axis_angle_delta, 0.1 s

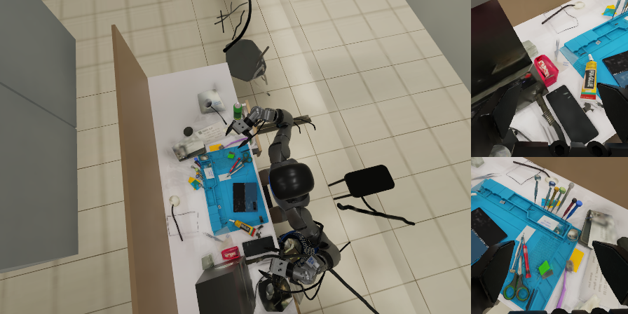R 165 -264 234, 73 37 -58, 51 -86 9, 79. L 166 259 213, 72 -40 -57, -53 -85 -7, 79. Camera 243 95 1121, -7 -30 -95, -97 24 0

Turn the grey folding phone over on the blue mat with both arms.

right position: 0.2 1.9 -2.3; rotation: -0.48 -0.26 0.84 16.1; gripper: 7.1
left position: 0.6 -2.6 -2.0; rotation: 0.39 -0.34 -0.86 18.6; gripper: 7.1
